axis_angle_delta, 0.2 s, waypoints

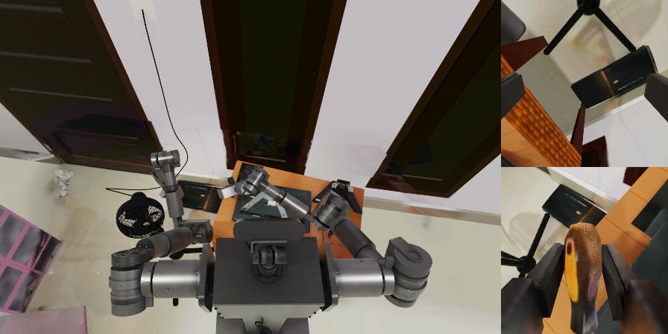R 506 154 94, 45 35 -82, 43 -89 -14, 24. L 458 411 117, -1 -1 -100, 68 73 -2, 80. Camera -198 27 1380, 54 2 -84, 0 -100 -2

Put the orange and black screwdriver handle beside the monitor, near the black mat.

right position: -0.1 0.4 0.1; rotation: -0.15 -0.42 0.90 0.3; gripper: 1.3
left position: 0.0 0.0 0.0
